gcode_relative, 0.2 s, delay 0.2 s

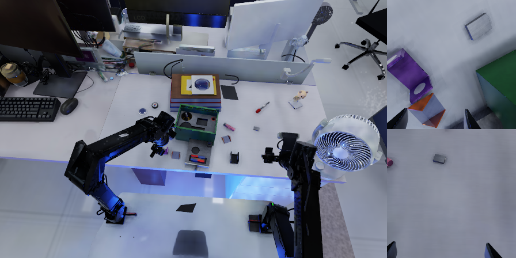R 252 -330 159, 71 0 -71, -1 -100 0, 71. L 301 132 71, 28 -12 -95, 82 -49 30, 46. Camera -137 9 932, 52 1 -85, 5 -100 2

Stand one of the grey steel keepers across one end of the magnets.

T1 G91 G1 X0.0 Y0.0 Z0.0 A0.0 B0.0 C0.0 S70.6
T2 G91 G1 X16.3 Y7.6 Z-4.6 A-3.8 B4.7 C5.2 S45.4
